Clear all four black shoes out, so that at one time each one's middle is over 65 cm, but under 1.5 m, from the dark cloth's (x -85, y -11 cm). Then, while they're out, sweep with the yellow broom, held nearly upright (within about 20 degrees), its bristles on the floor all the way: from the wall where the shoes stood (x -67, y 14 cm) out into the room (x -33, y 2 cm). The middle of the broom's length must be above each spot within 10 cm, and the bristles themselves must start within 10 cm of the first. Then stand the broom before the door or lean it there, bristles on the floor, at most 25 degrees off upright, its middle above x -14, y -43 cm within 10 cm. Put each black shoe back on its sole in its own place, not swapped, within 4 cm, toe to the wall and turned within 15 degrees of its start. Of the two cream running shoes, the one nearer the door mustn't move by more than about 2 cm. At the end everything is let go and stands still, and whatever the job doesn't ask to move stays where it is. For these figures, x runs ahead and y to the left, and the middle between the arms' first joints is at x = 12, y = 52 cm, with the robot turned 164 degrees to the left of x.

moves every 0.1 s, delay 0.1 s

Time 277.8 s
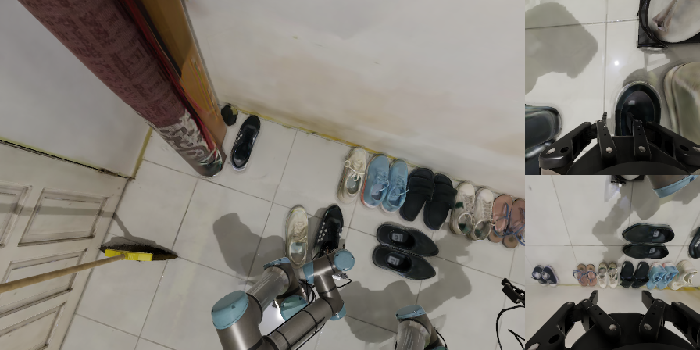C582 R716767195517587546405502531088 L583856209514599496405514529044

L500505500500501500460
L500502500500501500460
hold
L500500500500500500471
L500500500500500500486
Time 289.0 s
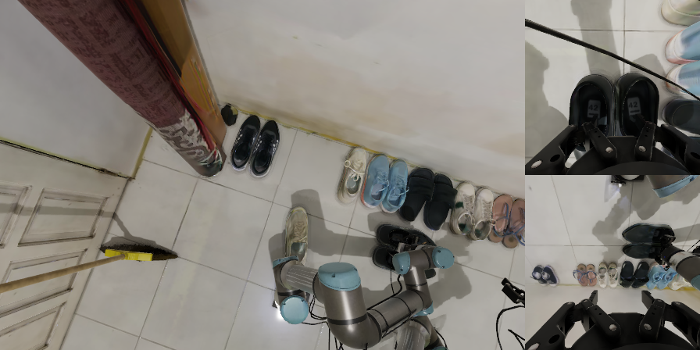C582 R716767195517587546405502531088 L659854214500600500531500595077

L499522500501500500460
L499513500501500500460
L499507500
L499504500500500500460
L499502500500500500460
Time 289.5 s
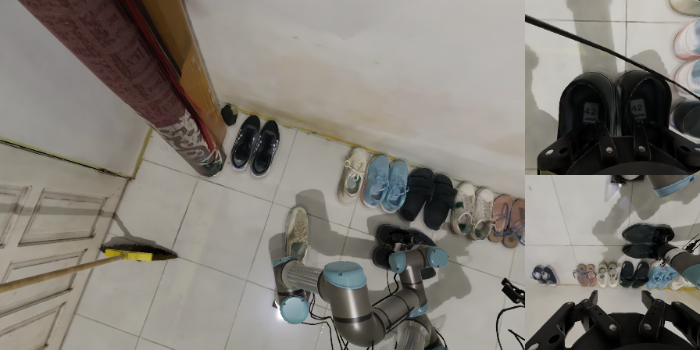C582 R716767195517587546405502531088 L659860213500600500531500595042

L499501501500500500463
L499500501500500500462
L499500501500500500473
L499500500500500500483
L499500500500500500483
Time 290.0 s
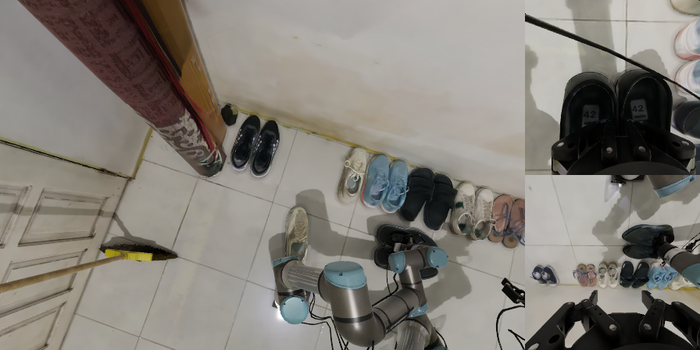C582 R716767195517587546405502531088 L659861213500600500531500595017

L499486500500500500483
L499472500
L499445501
L502421501
L498403504500498500490
L494392507500497500490
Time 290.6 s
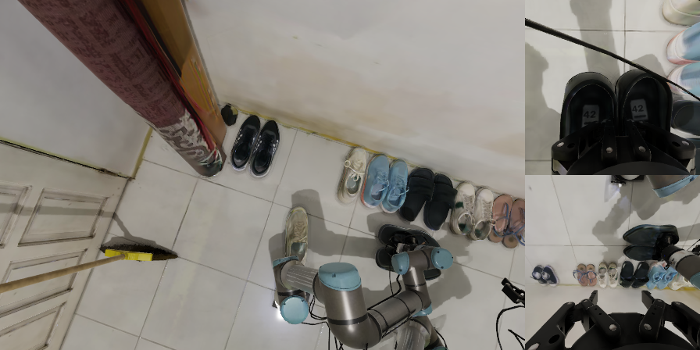C582 R716767195517587546405502531088 L659851213499600500531500595017

L473405523500489500490
L454422538500481499490
L435447554500474499490
L422467564500469499490
L415482569500466499490
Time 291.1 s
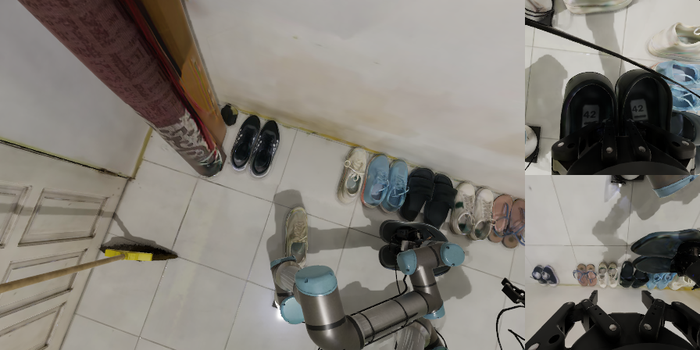C582 R716767195517587546405502531088 L649826222499600500518500598017

L410491572500465499490
L409495573500464499490
L408496574500464500490
L408497574500463500490
L408497574500463500490
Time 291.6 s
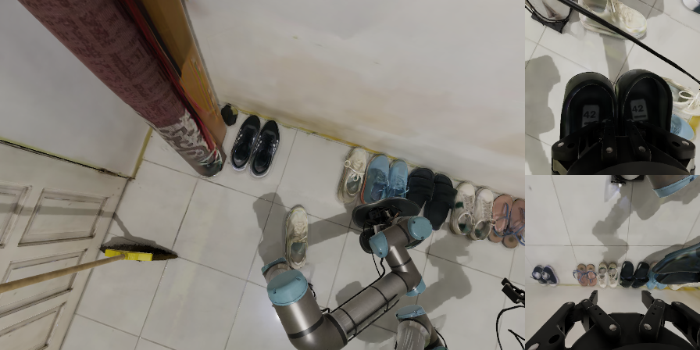C582 R716767195517587546405502531088 L623823244499600500482500598017

L407497574500463500490
L407497574500464499490
L407497574501464499490
L407497575501464499490
L408498576501464499490
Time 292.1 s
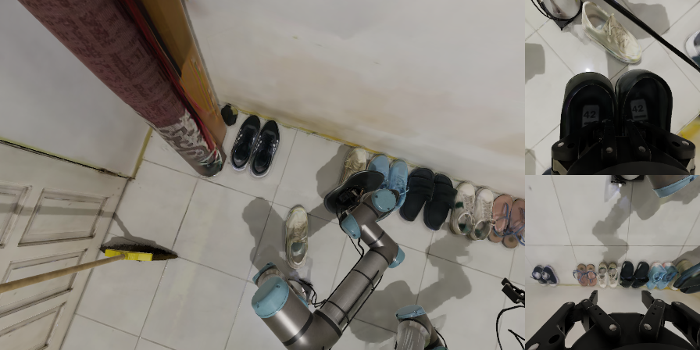C582 R716767195517587546405502531088 L595823266499600499447500585017

L408498576500463500490
L408498576500463500490
L407498576500463500490
L410504574500465500490
L413511571501467500490
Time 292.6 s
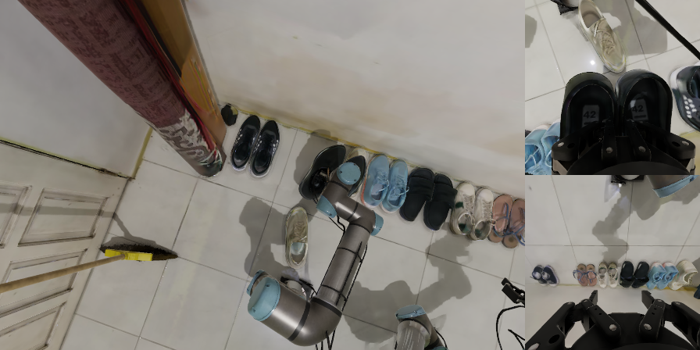C582 R716767195517587546405502531088 L568823289500600499419500559017

L427531561501474500490
L441550551501480500490
L457567539501487500490
L470579529500492500490
L479575520500496500490
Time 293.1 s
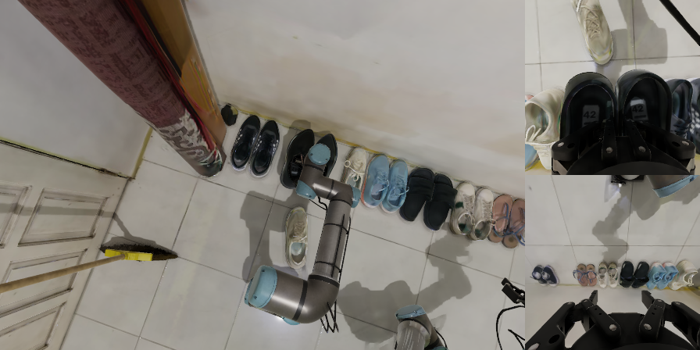C582 R716767195517587546405502531088 L547834306500600500407500536017

L486568515
L491547510
L495530506
L497516504
L499507502
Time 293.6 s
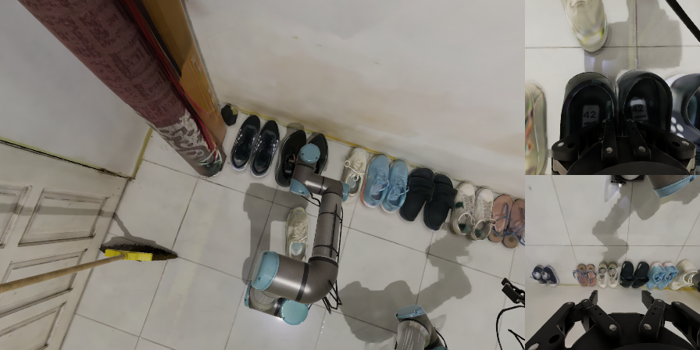C582 R716767195517587546405502531088 L543852310500600499406500534017

L500502502
L500500501
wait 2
L499506502
L497512504
L496519505
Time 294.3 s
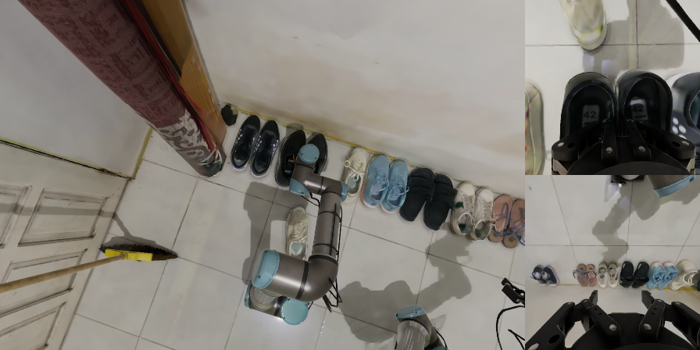C582 R716767195517587546405502531088 L543854311500600500406500534017

L495523506
L496519504
L497513503
L498509501500500500540
L499506500500500500540
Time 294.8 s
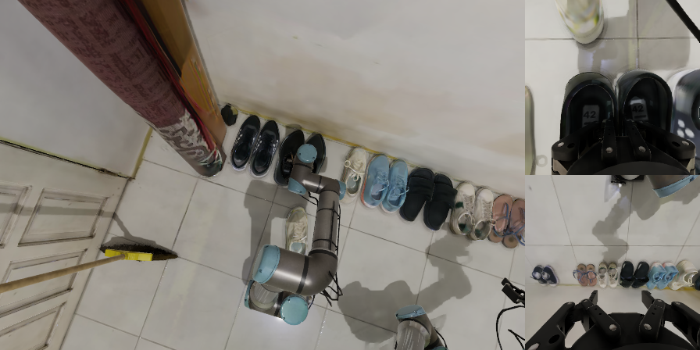C582 R716767195517587546405502531088 L542859313500600500406500534017

L500504500500500500540
L500502500500500500540
L500502499500500500540
L500501499500500500532
L500501499500500500518
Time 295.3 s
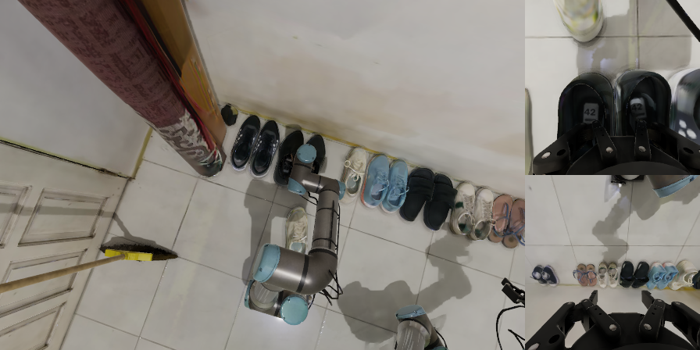C582 R716767195517587546405502531088 L541860313500600500406500534056

L500501499500500500517
L500488499500500500510
L500476500
L500452500
L500431501
